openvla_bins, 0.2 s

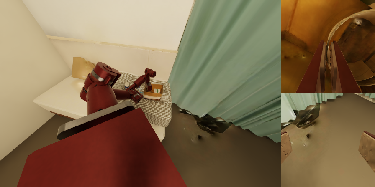R 696 560 374, 69 14 71, 48 65 -59, 74. L 96 -40 994, 11 64 76, 27 72 -64, 3. Base. Head 63 45. Camera 794, 2 -68 -73

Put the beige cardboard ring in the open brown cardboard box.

128 128 128 128 128 128 255 128 130 130 128 128 128 67 128 128 128 128 128
